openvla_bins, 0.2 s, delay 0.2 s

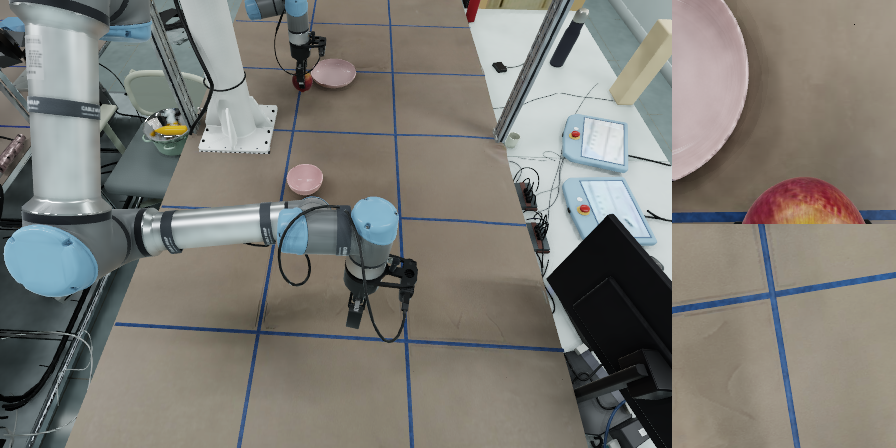R 45 182 837, -6 62 78, -21 76 -62, 87. L -132 -577 1519, 1 57 82, -6 82 -57, 78. Camera 1004, 0 -56 -83

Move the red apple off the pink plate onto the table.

128 128 128 128 128 128 255 128 131 133 128 128 128 111
